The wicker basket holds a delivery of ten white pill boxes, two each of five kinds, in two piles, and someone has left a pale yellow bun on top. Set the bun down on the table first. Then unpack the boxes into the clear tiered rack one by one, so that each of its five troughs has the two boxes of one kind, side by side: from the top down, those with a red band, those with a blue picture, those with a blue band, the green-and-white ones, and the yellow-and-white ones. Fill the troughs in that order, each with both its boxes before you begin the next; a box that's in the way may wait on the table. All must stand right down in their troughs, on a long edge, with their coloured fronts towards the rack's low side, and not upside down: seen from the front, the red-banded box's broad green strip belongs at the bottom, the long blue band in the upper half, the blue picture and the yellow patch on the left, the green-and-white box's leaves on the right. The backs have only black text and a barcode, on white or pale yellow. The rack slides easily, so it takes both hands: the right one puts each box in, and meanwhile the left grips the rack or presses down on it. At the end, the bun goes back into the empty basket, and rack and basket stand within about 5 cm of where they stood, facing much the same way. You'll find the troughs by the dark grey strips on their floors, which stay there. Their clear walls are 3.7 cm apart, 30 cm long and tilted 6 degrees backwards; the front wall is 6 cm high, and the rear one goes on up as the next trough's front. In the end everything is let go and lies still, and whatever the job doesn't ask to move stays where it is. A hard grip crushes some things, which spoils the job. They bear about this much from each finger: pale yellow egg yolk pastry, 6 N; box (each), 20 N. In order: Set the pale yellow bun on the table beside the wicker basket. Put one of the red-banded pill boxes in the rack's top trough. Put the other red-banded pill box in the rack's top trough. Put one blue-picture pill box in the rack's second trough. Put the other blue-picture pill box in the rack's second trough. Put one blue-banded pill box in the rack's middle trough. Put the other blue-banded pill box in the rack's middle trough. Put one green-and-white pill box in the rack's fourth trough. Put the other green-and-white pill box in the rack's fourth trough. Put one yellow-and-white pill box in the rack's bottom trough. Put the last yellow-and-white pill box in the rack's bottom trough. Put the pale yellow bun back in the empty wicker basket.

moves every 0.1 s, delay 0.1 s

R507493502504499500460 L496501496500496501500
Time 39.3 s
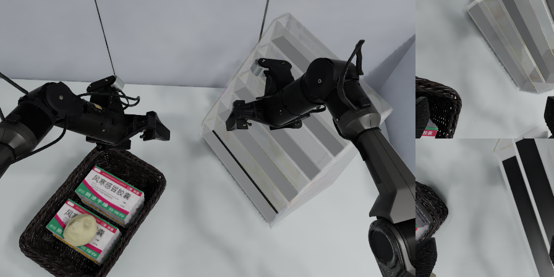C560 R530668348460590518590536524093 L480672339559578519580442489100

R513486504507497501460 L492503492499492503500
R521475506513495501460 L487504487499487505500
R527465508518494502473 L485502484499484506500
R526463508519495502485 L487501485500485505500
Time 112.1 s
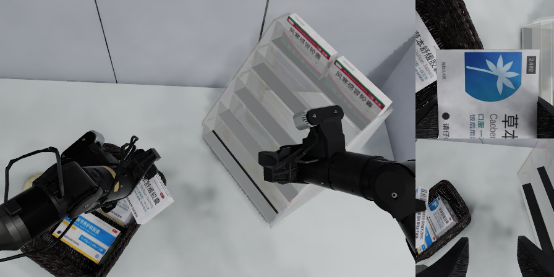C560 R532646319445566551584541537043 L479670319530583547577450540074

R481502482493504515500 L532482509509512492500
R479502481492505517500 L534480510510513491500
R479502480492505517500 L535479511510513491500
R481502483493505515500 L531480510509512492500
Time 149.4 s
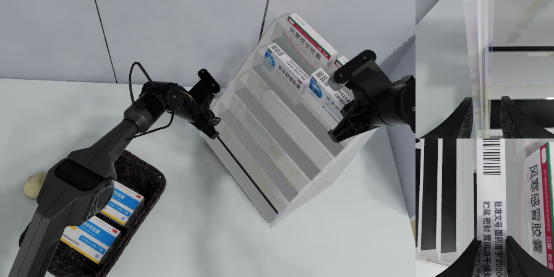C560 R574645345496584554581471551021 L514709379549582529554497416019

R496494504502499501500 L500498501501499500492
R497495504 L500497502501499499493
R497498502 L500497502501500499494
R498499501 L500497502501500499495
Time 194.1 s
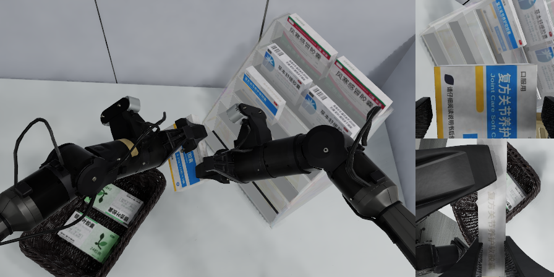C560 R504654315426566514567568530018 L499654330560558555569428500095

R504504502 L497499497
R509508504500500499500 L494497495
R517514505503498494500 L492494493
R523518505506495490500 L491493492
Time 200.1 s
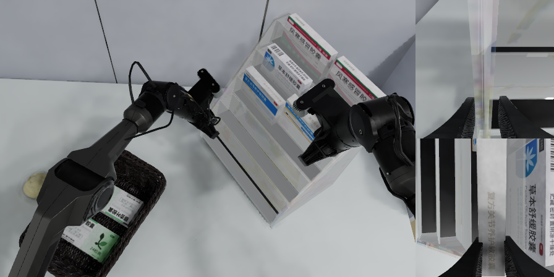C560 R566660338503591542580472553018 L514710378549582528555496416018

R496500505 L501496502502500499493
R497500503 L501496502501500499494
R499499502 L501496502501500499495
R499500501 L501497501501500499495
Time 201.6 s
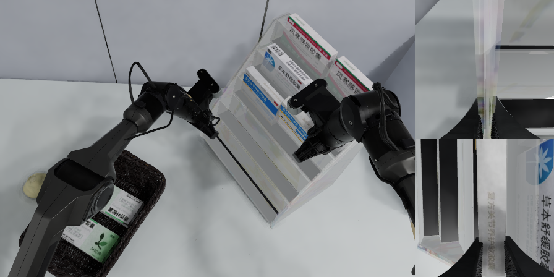C560 R565668341503594535581477554018 L514710379549582529555497417004

R502521499493501500500 L501498499
R502520499493501499500 L501498499
R502520498492501499500
R502518498493501499500
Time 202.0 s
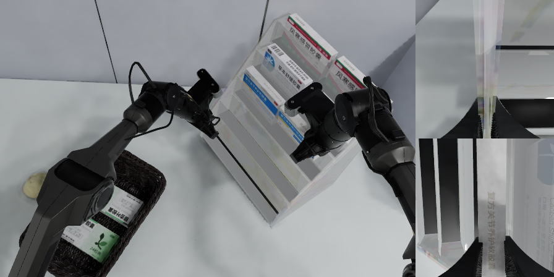C560 R565674342503596528582481555018 L514710379549582529555497417004

R503514498494501499500
R503508497496501500500
R503504497
R502502496498500499509
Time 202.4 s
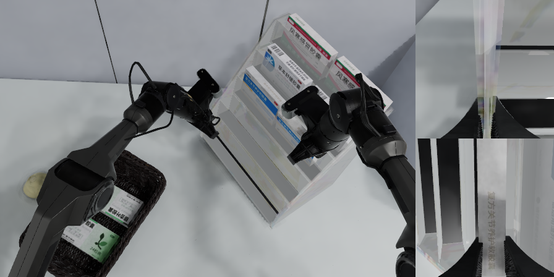C560 R565677342503597525582483555019 L514710379549582529555497417004

R502502496498500499509
R502502496498500499506
R502501496
R502501496
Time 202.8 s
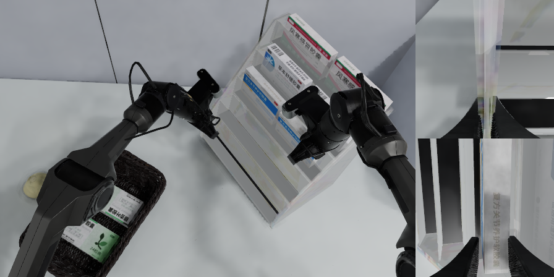C560 R565677342503597525582483555026 L514710379549582529556497417004

R502501497
R501501497 L501499500500501499528
L501499500500501499528
L499502501500500500518
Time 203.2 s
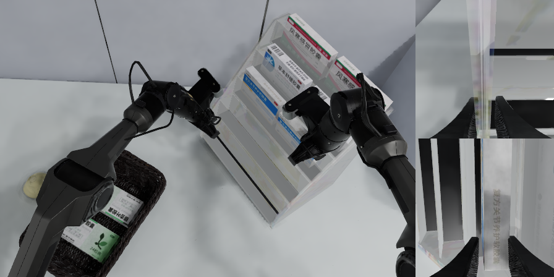C560 R566677341504597524582484555026 L516705378551581530554497416031

L494512503
L492515503
L492514503
L493511503
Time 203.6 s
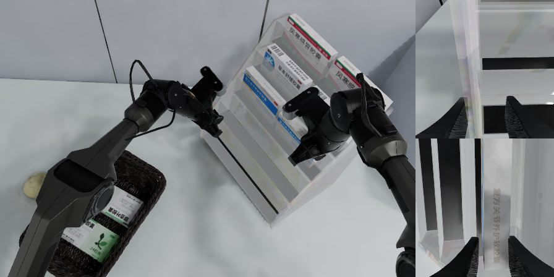C560 R566677341504597523582484555026 L516707378551581529554496416032

R499495500502500501500 L495506502
R499489499503500502500 L496503502
R497479497506499503500 L495496499
R495469496508498505500 L493491497
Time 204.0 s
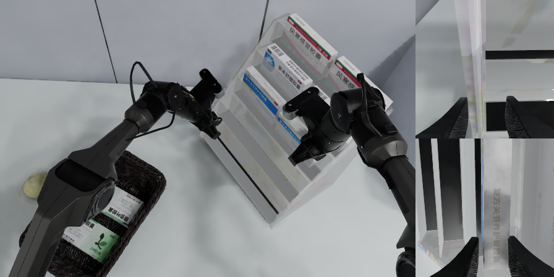C560 R566676341503597525582483555026 L515709378550582528554496416032

R487469488507499505500 L484482490
R480474481506499505500 L477472487
R483483485504500504500 L483475491502499498500
R476495484506499504500 L483477488502493498500
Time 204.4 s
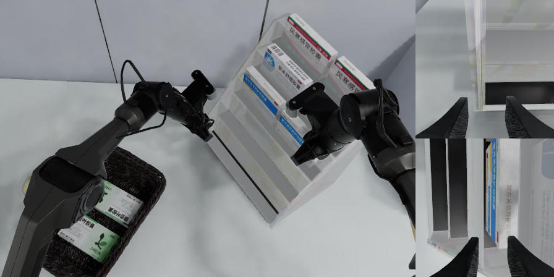C560 R561667337499595532581482555026 L507704374548583528555496417032

R470504483508499504500 L481480482500488498500
R462511486514498506515 L478482476498482498500
R459514492520498508515 L479482475498479499500
R470509499518498507508 L487486482499484499500
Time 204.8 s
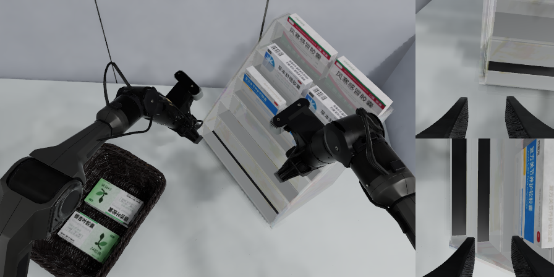C560 R552671331494592540581481556040 L499700367543584533568494427032

R469509500519498508500 L489486481499484499540
R465509499520497508500 L487486477499482499540
R470507499517498507500 L490488481499485499540
R474504500515497507500 L488487480499483499534
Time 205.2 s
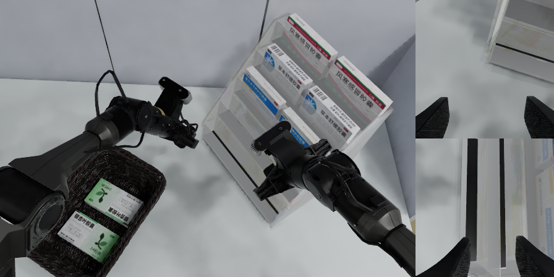C560 R542677330489582556581475553040 L493696360535585539582493443085

R477502500513497507500 L485486476499481498521
R482500499510498506500 L481485471498477498508
R488497500507499504500 L480484470498476499500
R493494500504499503500 L479488470498476499500
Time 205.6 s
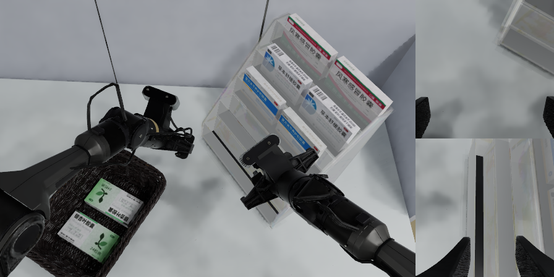C560 R539678331486577562581472552040 L486692352525586544594491466099

R494494500503499503500 L478493468497476499500
R495495499502498503500 L477499467496475499500
R494495499502498503500 L477501467495475500500
R495496499502499502500 L476502467496475500500
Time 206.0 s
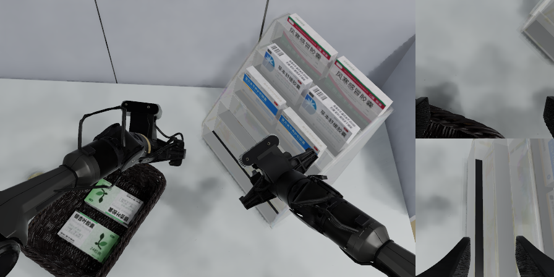C560 R538677331485576564581473552040 L479691343514588546599490490099

R497499499 L476502467496475500500
L475503467496475500500
L475503467496475500500
L475503466496475500500
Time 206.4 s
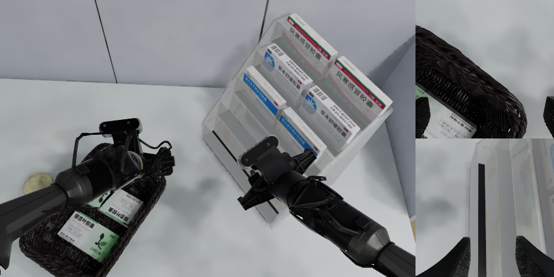C560 R537677330484575564581473552040 L471692333501590544598490519099

L474503466496475501500
L474503466496475501500
L474503466496476501500
L473503466496476501500
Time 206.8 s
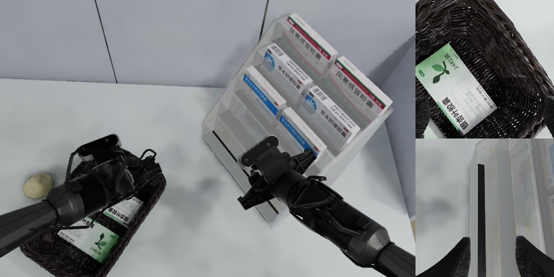C560 R537677331484575564581473552040 L463693322490591539588491546099

L473503465496476501500
L474505465495475501500
L476506466495476501500
L483505474496483500500
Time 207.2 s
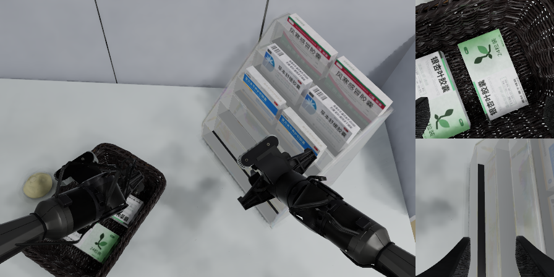C560 R537677331484575564581473552040 L455694313480593531573493568099

L486504478497486500500
L487503480497488501500
L487503481497488501500
L488503482497490501500
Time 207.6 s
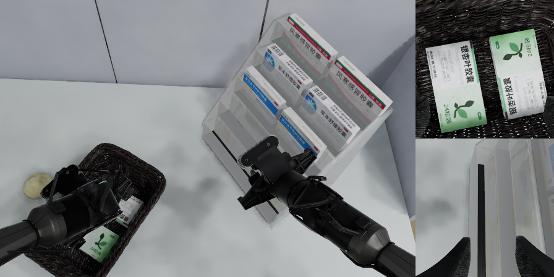C560 R537677331484575564581473552040 L451696307475594525561495579099

L490503485498492501500
L491502487498493501500
L492502488498493501500
L492502488498493501500
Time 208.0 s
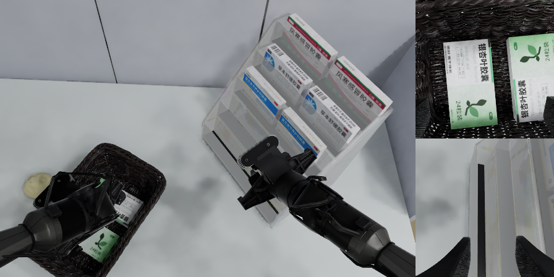C560 R537677331484575564581473552040 L449696304474594522555495583099

L491502487498493501500
L492502489498495501500
L494501491498497501500
L496501494498498501500
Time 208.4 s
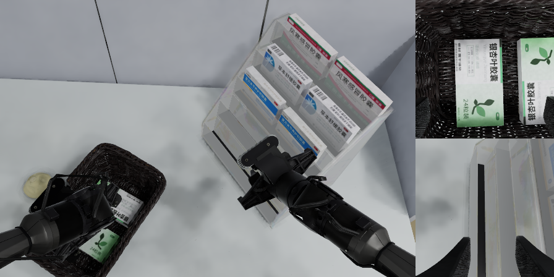C560 R537677331484575564581473552040 L448697302473594521552496585099

L496500495
L496500495
L497500495
L497500496
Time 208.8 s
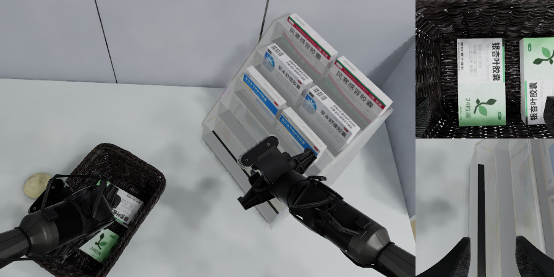C560 R537677331484575564581473552040 L447696301473594520551497586099

L498501497
hold
hold
hold
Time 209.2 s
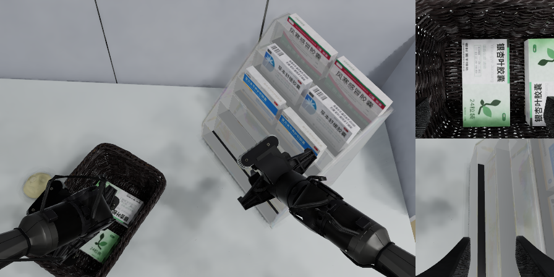C560 R537677331484575564581473552040 L447697300472594519551498586099

hold
L496511503499500499495
L492521506498500498495
L488533509496500497492
L488540511495501496492
L488543512495502496492
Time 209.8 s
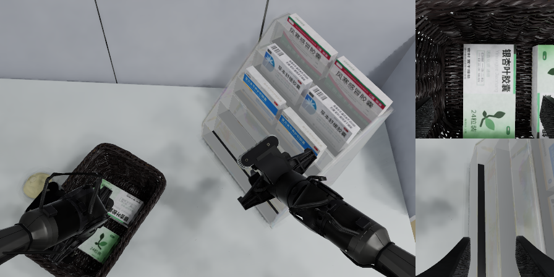C560 R537677331484575564581473552040 L442706302474596514548501588088

L493530509497502496492
L494528507498502497494
L494529507499502498500
L494527506
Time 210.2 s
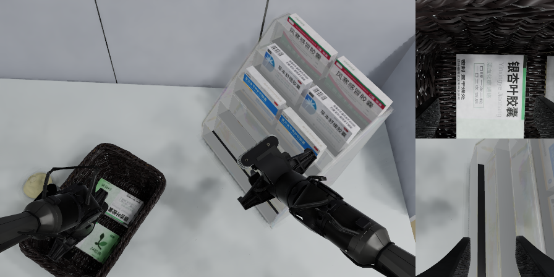C560 R537677331484575564581473552040 L439716304477597511548502587081

L496522506
L499513505
L500507503
L501504502500501499495
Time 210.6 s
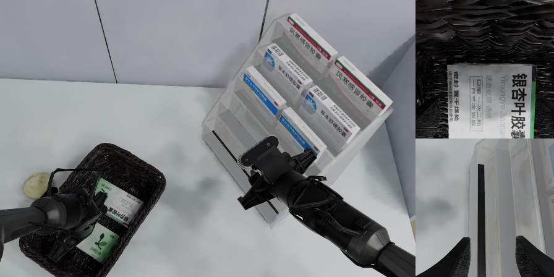C560 R537677331484575564581473552040 L438719304477597511549502587081

L500503502500501500495
L500503502500502500492
L501503502500502500492
L501502502500501500492
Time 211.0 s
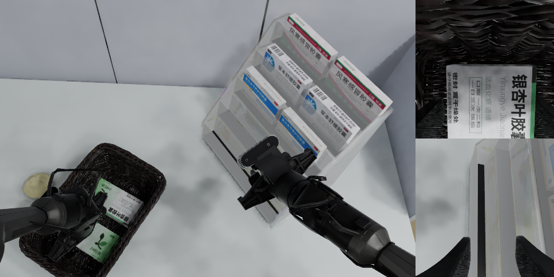C560 R537677331484575564581473552040 L438720305477597511550502587069

L500501501500501500492
L500500501500501500494
hold
hold
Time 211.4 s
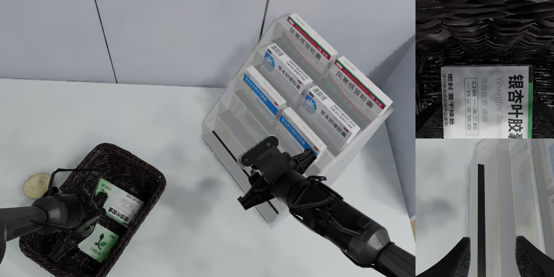C560 R537677331484575564581473552040 L438720305477597511550502586066

hold
L501493500500500500506
L502485499
L502471500
L502460500
L501456500
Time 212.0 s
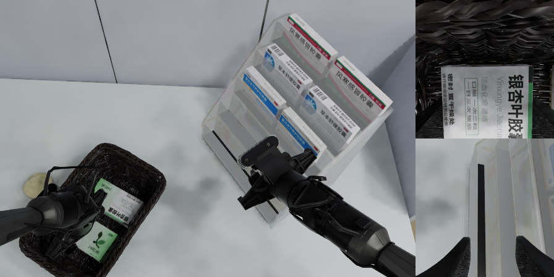C560 R537677331484575564581473552040 L438714306477597512551502586066

L501454498
L501454498500499499500
L500453498
L509456501503504497500
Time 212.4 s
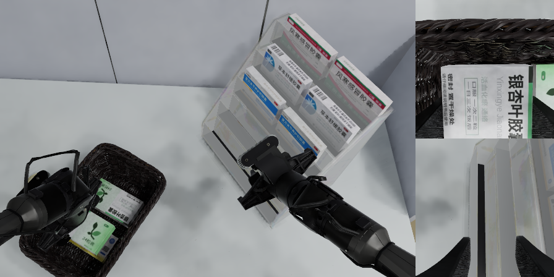C560 R537677331484575564581473552040 L438699306477597512550501586066

L519458505505507494500
L518471504505507495500
R498496498497500503500 L525476506507510492500
R495492496495501506500 L532479508508512491500
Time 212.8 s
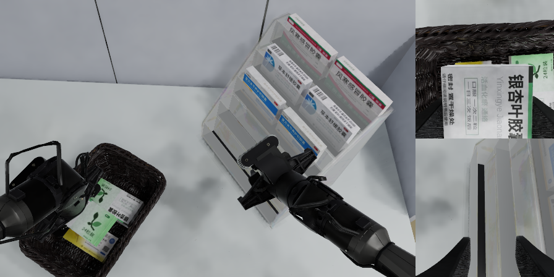C560 R537677330484575564581473552040 L443690308483597519556494583066

R495491495495501505500 L530481509508511491500
R493485493492503509500 L534480511510512490500
R492480490489504512500 L538478513511514488500
R493482491490503511500 L533480511509512490500
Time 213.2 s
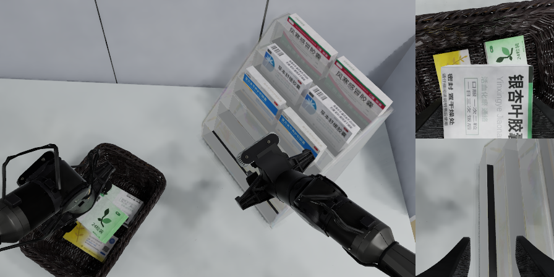C560 R534674328478578558584485552040 L451685311493596529566483574066

R490481489488504513500 L535479512510513489500
R489480488487504514500 L538477513511514488500
R491482490489503512500 L533479511510512489500
R489480488488503513500 L536477512511513489500
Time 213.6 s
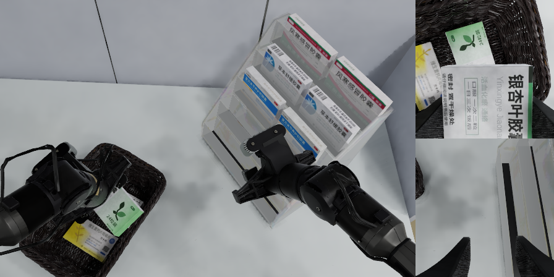C560 R530668324468581548587506548040 L462680316509592538573468561066

R488478486487503515500 L538475512512514488500
R490481489490502512500 L533477510510512489500
R488480487489502513500 L536475511511513488500
R487478486487503515500 L539473512512514487500
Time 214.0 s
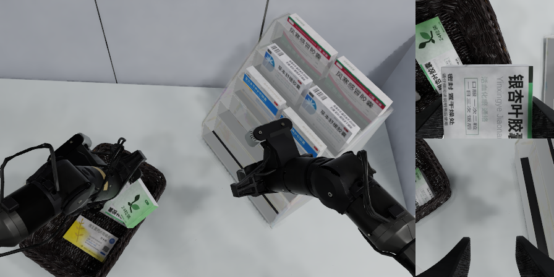C560 R527663320459582540587523543040 L471675319522587545577456547066

R489480489489502513500 L534476510510512489500
R488478488488502514500 L536475511511513489500
R486476486488502515500 L539474511511514488500
R488479488490502513500 L534478510510512490500
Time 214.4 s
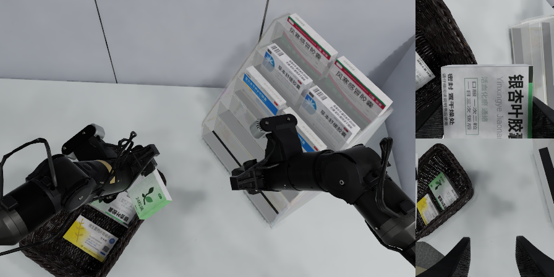C560 R524658317449580533585538537040 L479670323535580549577446533066

R487478487488502514500 L536476511510513489500
R487476487487503515500 L537475511511513488500
R489478488489503513500 L532477510510512490500
R488484490491502511500 L529478510509510490500
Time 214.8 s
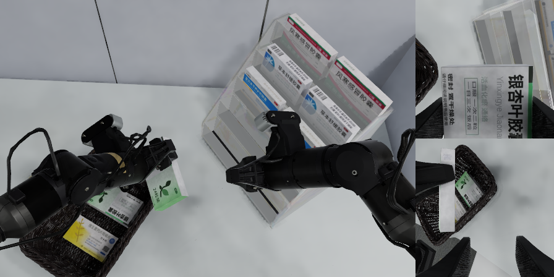C560 R520652313440576525579554528040 L490665326550571549575436516066

R489488493493501509500 L525479510509509491500
R489490495494501508500 L524480509508508491500
R490491496494501507500 L520481509507506492500
R492492496495501506500 L516482508506505493500
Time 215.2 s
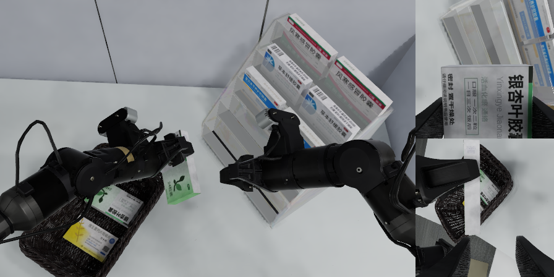C560 R517650311434572522575562523040 L498662328560564548571430504066

R492495498496500505500 L513484507506504494500
R492498499497499503500 L512485507505503494500
R492501500498499502500 L511486507505502495500
R491503501 L511486507505502495500
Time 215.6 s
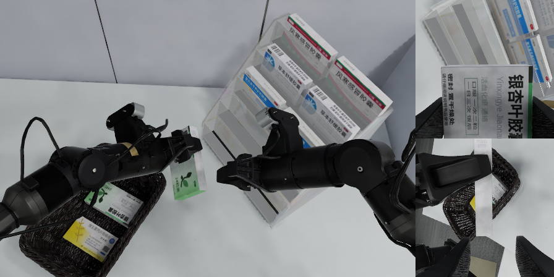C560 R515649311433571521574563521040 L501660329564560547569428498066

R490504502 L510485507505502495500
R491504502 L508487505504502496500
R494503502 L505488504503501496500
R496503502 L503489504502500497500
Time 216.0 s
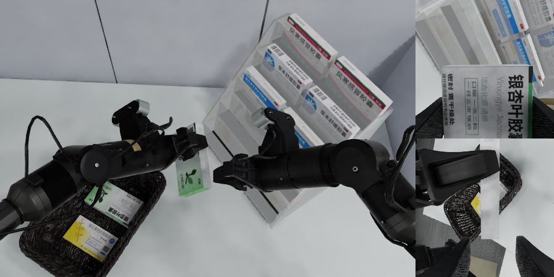C560 R514649311433571522574564522040 L503659330567558547568426494066

R496503501 L503490503501499497500
R496503501 L502491503501499497500
R496503501 L502492502
R497502501 L502493501
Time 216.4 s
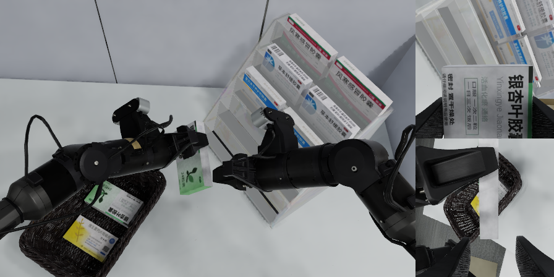C560 R514650311433571521574564521040 L503658330568557547566425495066

R498501500 L501494501
L500496501
L500497501
L500498500
